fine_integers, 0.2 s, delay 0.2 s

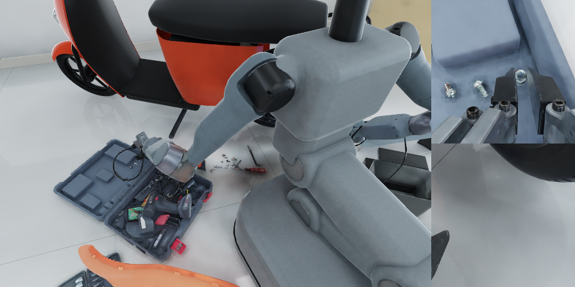R 290 -335 98, 76 22 -60, 28 -96 0, 101. L 573 500 39, 64 21 -74, 32 -95 0, 11. Camera -390 541 1033, 62 -32 -71, -46 -89 0
28957,-33500,9770,-26788,-3842,-13303,10140,57316,49994,3872,-27902,-4548,-10823,1056

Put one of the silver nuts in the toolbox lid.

28957,-33500,9770,-26788,-3842,-13303,10140,57360,50472,2491,-27892,-4518,-10720,0
